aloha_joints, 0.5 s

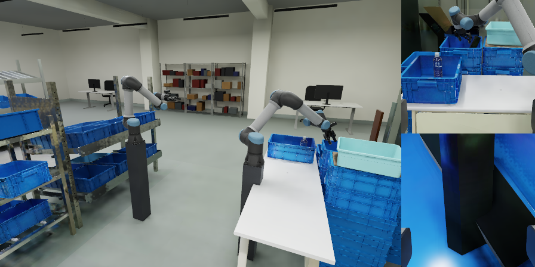R joints -229 -49 83 -140 -119 67, 506 -1173 246, -20 -51 -84, -87 49 -9, 79. L joints -209 -86 128 -209 -147 10, 381 304 549, 6 -99 -11, -100 -6 -1, 85. Camera -1595 -878 863, 87 41 -29, 42 -91 0
[-3.651, -1.500, 2.225, -3.654, -2.557, 0.181, 1.00, -4.006, -0.861, 1.441, -2.450, -2.075, 1.167, 0.93]

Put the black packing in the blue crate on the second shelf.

[-3.651, -1.500, 2.225, -3.654, -2.557, 0.181, 1.00, -4.069, -0.718, 1.411, -2.602, -2.045, 1.092, 0.94]
